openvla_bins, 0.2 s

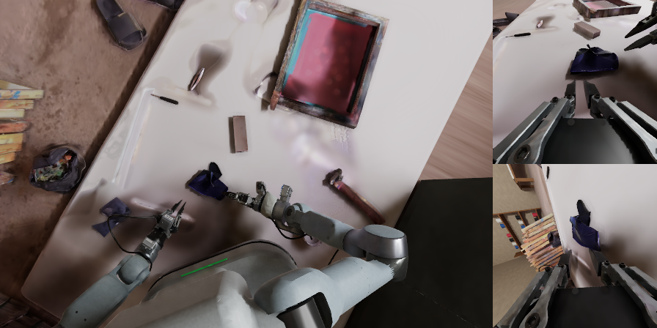R -73 115 1244, -87 -21 44, 37 32 87, 35. L -242 148 1251, 42 -67 61, 86 51 -3, 15. Camera 1321, 0 -7 -100

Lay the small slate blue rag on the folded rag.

142 122 118 130 147 121 91 128 128 128 128 128 128 36
